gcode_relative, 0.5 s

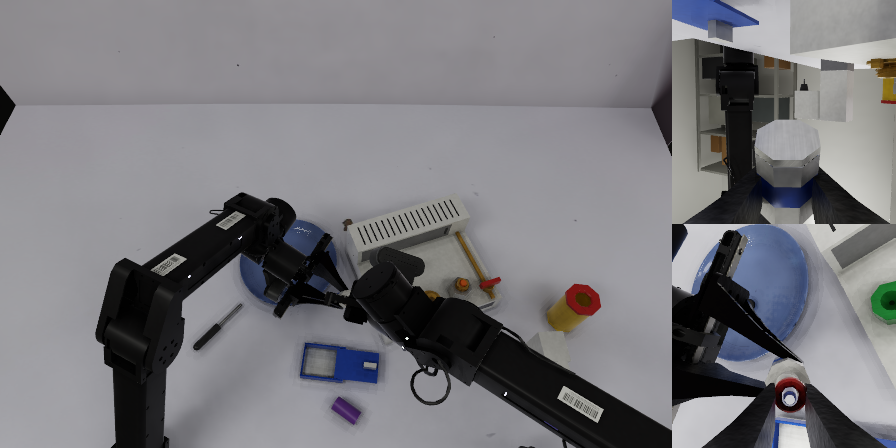R 248 -33 172, 55 36 -76, -4 -89 -45, 17. L 268 -3 122, -45 -85 -28, 89 -47 0, 28. Camera -45 -5 877, 52 2 -85, 2 -100 -1

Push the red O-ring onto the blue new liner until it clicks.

T1 G91 G1 X2.7 Y3.0 Z-6.9 A0.0 B0.0 C0.0 S2.0
T2 G91 G1 X0.5 Y-0.1 Z-0.3 A-0.1 B0.1 C0.0 S16.2
